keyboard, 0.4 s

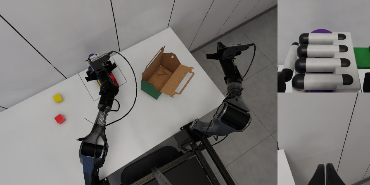R 422 759 517, -5 23 97, 99 -11 7, 0. L -216 801 416, -41 51 76, 87 -2 49, 80. Camera 1038, 0 95 31, 100 0 0

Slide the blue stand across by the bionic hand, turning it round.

L> r16 s2 i1 x55
